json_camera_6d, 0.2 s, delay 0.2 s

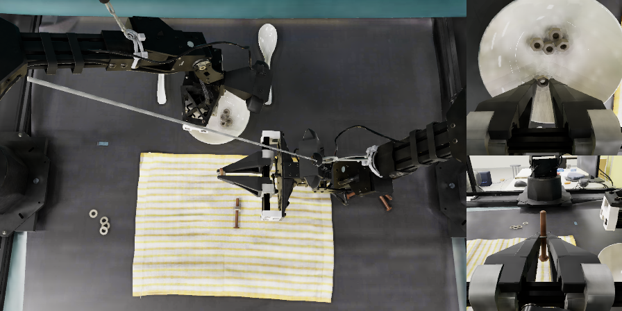R -11 33 714, -100 -2 -1, 1 -96 29, 4. L -55 -95 826, 1 28 96, -17 94 -28, 12. Camera 797, -1 -27 -96
{"right": {"position": [-0.011, 0.033, 0.714], "rotation": [0.019, -0.292, -0.956, 0.012, -0.956, 0.292], "gripper": 0.004}, "left": {"position": [-0.055, -0.095, 0.826], "rotation": [0.985, 0.165, -0.056, -0.174, 0.945, -0.277], "gripper": 0.012}}

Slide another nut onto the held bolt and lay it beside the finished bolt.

{"right": {"position": [-0.011, 0.033, 0.713], "rotation": [0.021, -0.289, -0.957, 0.011, -0.957, 0.289], "gripper": 0.000}, "left": {"position": [-0.047, -0.105, 0.760], "rotation": [0.990, 0.116, -0.083, -0.134, 0.957, -0.258], "gripper": 0.000}}
